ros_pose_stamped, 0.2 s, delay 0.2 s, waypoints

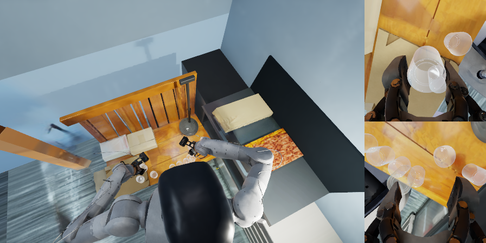R 378 -63 175, 21 28 -94, 82 -57 1, 75. L 265 301 147, 27 -30 -91, -74 -67 0, 51. Camera 57 11 1359, 42 -1 -91, -4 -100 -1
right_pose: {position: {x: 0.3782, y: -0.0632, z: 0.1747}, orientation: {x: -0.872, y: -0.456, z: -0.158, w: 0.077}}
right_gripper: {position: 0.0751}
left_pose: {position: {x: 0.2650, y: 0.3008, z: 0.1466}, orientation: {x: 0.894, y: -0.397, z: 0.191, w: 0.084}}
left_gripper: {position: 0.0508}

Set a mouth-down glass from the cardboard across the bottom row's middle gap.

right_pose: {position: {x: 0.3957, y: -0.0667, z: 0.1673}, orientation: {x: -0.862, y: -0.478, z: -0.150, w: 0.076}}
right_gripper: {position: 0.0762}
left_pose: {position: {x: 0.2721, y: 0.2456, z: 0.1492}, orientation: {x: 0.873, y: -0.440, z: 0.191, w: 0.093}}
left_gripper: {position: 0.0106}
